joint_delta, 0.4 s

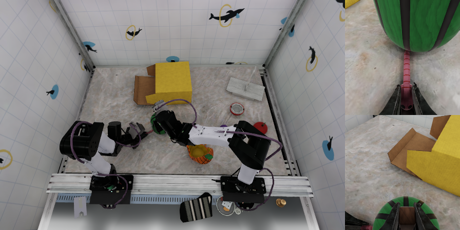R joints 64 101 60 10 27 14, 296 89 158, 76 47 -45, 53 -85 1, 15. L joints -5 96 8 44 42 32, 254 174 13, 49 -70 -51, -82 -58 1, 11. Camera -165 -14 946, 50 4 -87, 2 -100 -3

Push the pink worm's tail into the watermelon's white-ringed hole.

R500500500501500500485 L601313503224572613489
